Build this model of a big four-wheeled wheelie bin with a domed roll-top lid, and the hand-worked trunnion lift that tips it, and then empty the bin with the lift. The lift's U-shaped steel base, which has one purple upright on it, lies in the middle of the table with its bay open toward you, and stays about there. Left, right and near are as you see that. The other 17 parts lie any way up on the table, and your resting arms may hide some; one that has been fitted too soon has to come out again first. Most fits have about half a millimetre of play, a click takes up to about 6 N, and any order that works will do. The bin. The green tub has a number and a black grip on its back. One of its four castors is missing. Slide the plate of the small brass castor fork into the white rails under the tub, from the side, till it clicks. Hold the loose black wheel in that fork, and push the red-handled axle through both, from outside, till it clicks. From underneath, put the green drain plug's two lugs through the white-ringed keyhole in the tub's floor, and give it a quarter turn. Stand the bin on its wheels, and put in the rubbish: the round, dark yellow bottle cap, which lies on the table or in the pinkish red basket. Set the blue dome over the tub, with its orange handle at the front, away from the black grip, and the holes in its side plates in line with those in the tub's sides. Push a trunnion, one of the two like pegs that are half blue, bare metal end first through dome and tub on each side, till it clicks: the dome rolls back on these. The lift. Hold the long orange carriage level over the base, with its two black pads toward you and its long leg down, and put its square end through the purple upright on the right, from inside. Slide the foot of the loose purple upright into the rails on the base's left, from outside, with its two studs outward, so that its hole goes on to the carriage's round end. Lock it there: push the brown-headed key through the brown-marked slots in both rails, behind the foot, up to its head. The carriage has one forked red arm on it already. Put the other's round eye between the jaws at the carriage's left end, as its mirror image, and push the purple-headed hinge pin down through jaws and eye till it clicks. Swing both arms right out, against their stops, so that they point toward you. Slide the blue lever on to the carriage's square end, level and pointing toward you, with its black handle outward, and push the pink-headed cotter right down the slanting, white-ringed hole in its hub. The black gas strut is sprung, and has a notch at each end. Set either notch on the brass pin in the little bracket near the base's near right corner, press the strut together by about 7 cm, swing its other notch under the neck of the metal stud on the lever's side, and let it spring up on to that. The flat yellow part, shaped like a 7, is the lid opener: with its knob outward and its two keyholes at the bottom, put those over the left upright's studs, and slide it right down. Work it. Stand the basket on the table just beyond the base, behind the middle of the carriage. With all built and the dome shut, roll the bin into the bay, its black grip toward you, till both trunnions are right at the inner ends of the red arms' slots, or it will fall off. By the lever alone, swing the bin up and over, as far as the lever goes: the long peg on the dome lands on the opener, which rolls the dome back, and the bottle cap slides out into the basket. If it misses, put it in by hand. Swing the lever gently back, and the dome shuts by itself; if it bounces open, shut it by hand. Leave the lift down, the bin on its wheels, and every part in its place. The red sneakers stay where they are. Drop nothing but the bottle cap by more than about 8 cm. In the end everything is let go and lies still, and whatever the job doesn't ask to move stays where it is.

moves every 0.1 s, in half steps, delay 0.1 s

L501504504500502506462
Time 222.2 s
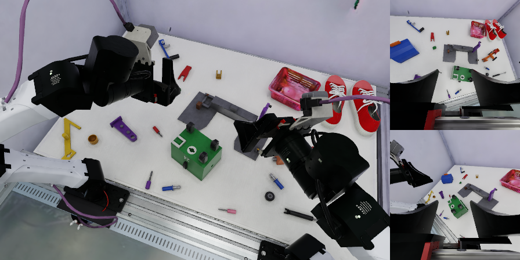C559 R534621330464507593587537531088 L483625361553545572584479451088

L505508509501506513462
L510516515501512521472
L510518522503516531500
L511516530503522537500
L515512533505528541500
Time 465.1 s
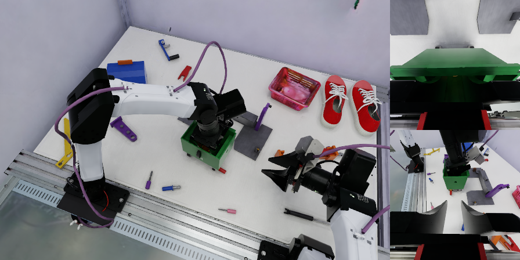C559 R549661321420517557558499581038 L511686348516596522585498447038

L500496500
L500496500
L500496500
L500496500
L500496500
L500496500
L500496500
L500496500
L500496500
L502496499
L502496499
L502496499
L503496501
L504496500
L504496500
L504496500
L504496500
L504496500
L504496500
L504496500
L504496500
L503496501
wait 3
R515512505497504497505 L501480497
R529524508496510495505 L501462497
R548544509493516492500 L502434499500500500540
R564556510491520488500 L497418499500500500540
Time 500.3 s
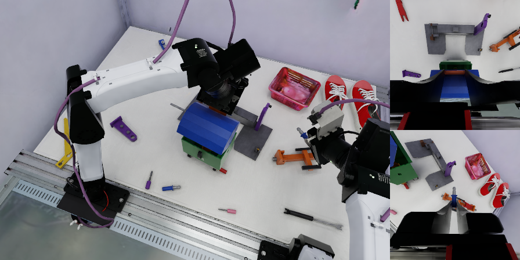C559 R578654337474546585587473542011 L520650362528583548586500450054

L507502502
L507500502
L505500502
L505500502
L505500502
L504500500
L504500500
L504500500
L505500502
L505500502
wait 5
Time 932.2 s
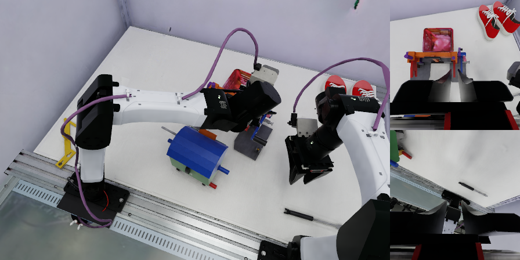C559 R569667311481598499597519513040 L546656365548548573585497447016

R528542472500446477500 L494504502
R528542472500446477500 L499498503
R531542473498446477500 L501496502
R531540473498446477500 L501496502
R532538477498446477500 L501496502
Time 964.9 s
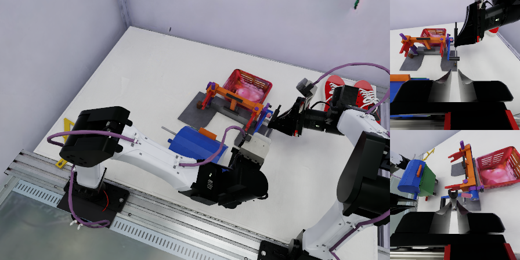C559 R560669360414526544550535579013 L543663335552518584585498447016

R497510499
R497510499
R497508499
R499508498
R499508498
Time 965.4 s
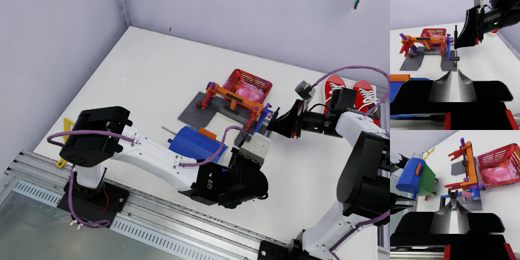C559 R559671359414526543550535579013 L543663335552518584585498447016

R499508498
R499508498
R497508499
R497510499
R497510499
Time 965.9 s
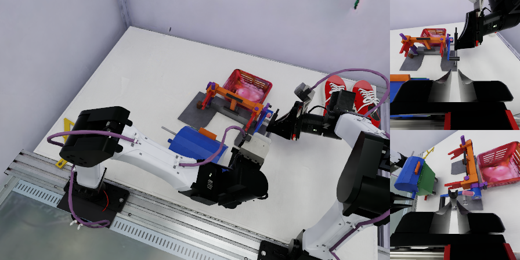C559 R559673359414525543550535579013 L543663335552518584585498447016

R500506500
hold
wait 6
R500506500
R499510498
R497518497499500498490
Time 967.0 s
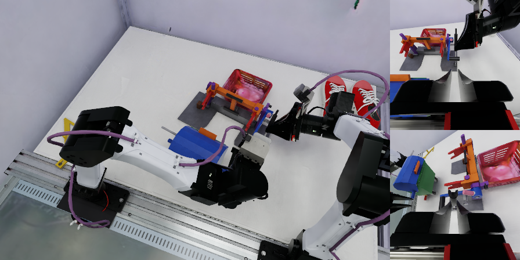C559 R559673358414525544550535579013 L543663335552518584585498447016

R495524493
R495532491497500497490
R493538492
R492542490496500495490
R492546490496502495490
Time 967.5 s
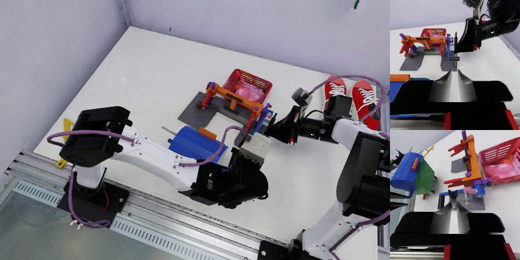C559 R558677357414525544550534580013 L543663335552518584585498447016

R492550490494502496490
R492552490492502497490
R492550490490500495490
R493550492488500496490
R495546491488500496490
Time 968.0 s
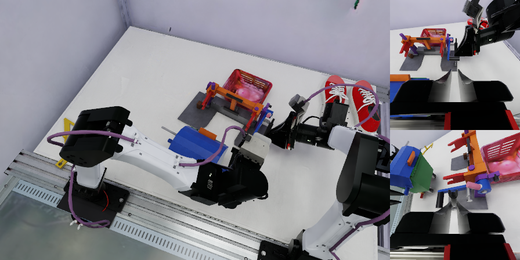C559 R557681356414525544550532580013 L543663335552518584585498447016

R495550491486500497490
R495550491487500499490
R495548491487500499490
R495548491483500500490
R495546493482500503490
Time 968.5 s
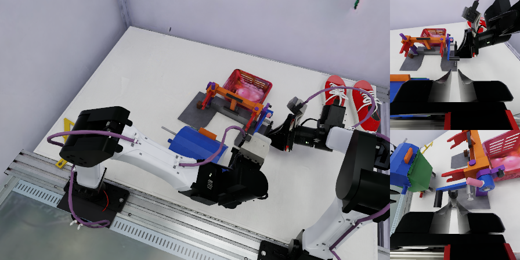C559 R557684355413525543550534580013 L543663335552518584585498447016

R497544493480500503490
R498540494480500503490
R498532494482500503490
R499528496482502503490
R499524496484502502490
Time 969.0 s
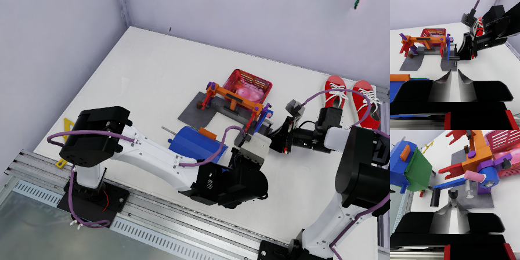C559 R556686355413525542549539578013 L543663335552518584585498447016

R499524496485502501490
R499524496485500501490
R499524496485500501490
R499524496485500501490
R499524496487500501490
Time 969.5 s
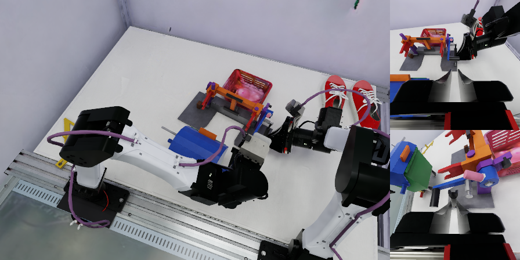C559 R556687355413525542549540578013 L543663335552518584585498447016

R499522496487500501490
R499522496487500501490
R499522496487500501490
R499522496487500501490
R499522496487500501490
R499520496489500500490
R500516496492502497490
R501510497
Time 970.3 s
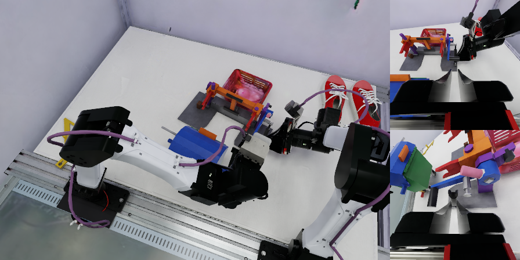C559 R556689354412525540548544576013 L543663335552518584585498447016

R501506497
R501506497
R501506497
R501506497
R501506497
R502506499
R502506499
R502504499
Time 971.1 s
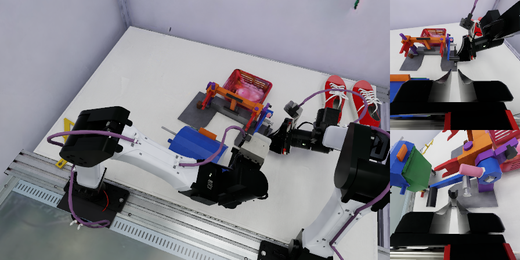C559 R556689354412526540548545575013 L543663335552518584585498447016

R502502499
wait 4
R504502499501500502490
R504502500498502505490
R504502500496502506490
R504502500492502507490
R504502500494500507490
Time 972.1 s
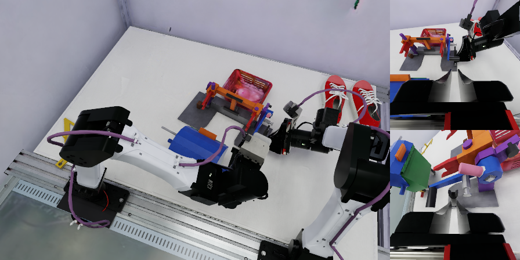C559 R556689354413527540549545575013 L543663335552518584585498447016

R504502500494500507490
R504502500494500507490
R505502502496500506490
R505502502496502506490
R505502502496500506490
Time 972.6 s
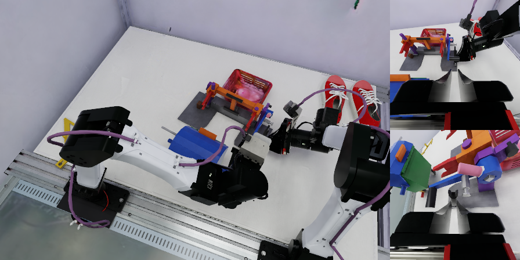C559 R556689354412527540548546574013 L543663335552518584585498447016

R505502502496500506490
R504502500496500506490
R504502500498500505490
R505502502498500505490
R505502502498500505490
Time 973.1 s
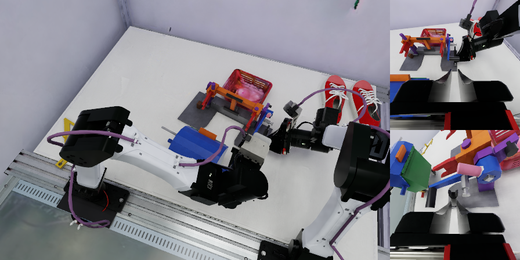C559 R556689354412527540548547574013 L543663335552518584585498447016

R505500502498502505490
R505502502498500505490
R504502500498500505490
R504502500498500505490
R504502500498500505490
R504502500498502505490
R504502500498500505490
R504502500498500505490
R504502500498500505490
R504502500498500505490
R504502500498500505490
R504502500498500505490
R504502500498500505490
R504502500498500505490
R504500500
R504500500
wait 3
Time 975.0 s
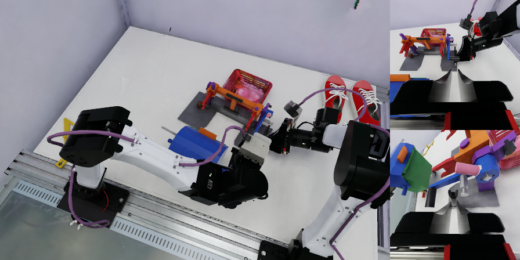C559 R556689354412526539547549574013 L543663335552518584585498447016

R505500502499502503490
R503502503496502506490
R503502503492502507490
R503502503490502508490
R503502501488502507490
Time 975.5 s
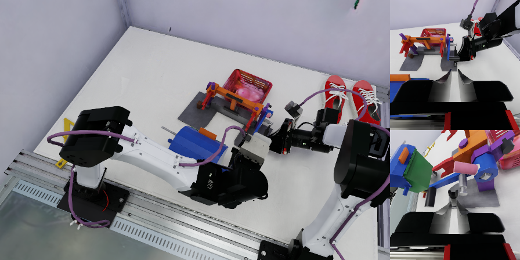C559 R556690355411524539546551573013 L543663335552518584585498447016

R503504501488502507490
R501504502488502507490
R503504501486502508490
R503504501486502508490
R503504503485502506490
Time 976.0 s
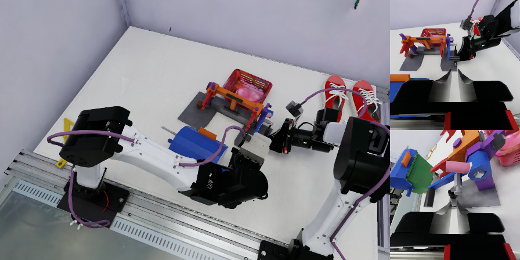C559 R556690355410522538544557570013 L543663335552518584585498447016

R502502499489500504490
R502502499492500501490
hold
hold
hold
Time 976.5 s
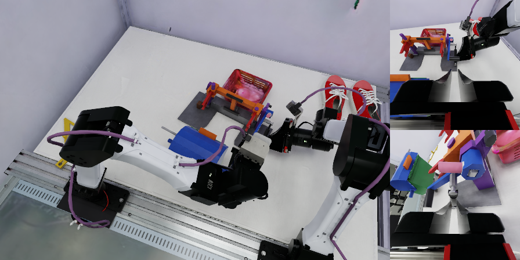C559 R556690355410522537542561567013 L543663335552518584585498447016

hold
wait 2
R503500501
R503498501
R501496504
R501496504
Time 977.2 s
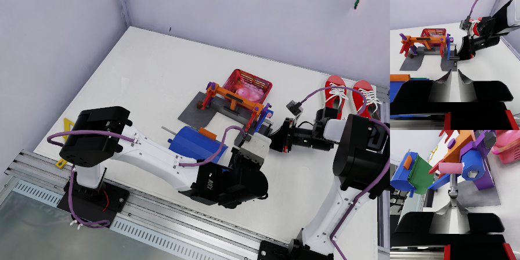C559 R557690355410522537542561567013 L543663335552518584585498447016

R501496504
R504494505
R504494505
R504494505
R501494504
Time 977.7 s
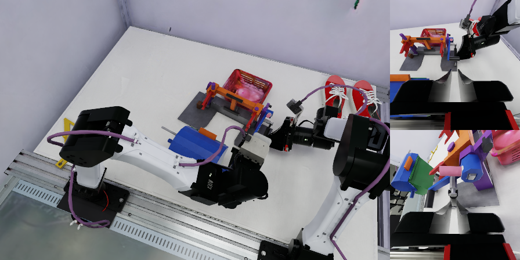C559 R557689356410523537542561566013 L543663335552518584585498447016

R501494504
R501496504
R501498504
hold
hold
